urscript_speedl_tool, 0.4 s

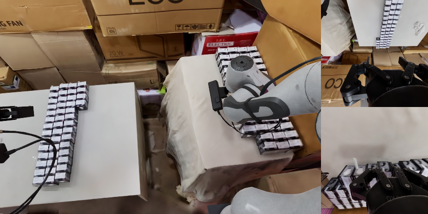R 327 889 422, 21 98 1, -6 0 100, 32. L -400 550 247, -3 89 46, -100 1 -8, 87. Camera 1136, 0 90 43, 100 0 0

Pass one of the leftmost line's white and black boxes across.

speedl(in_tool([0.017, 0.000, -0.004, 0.00, 0.00, 0.00]), a=5) # right
rq_move(122) # right
speedl(in_tool([0.000, 0.000, 0.000, 0.00, 0.00, 0.00]), a=5) # left
rq_move(1) # left
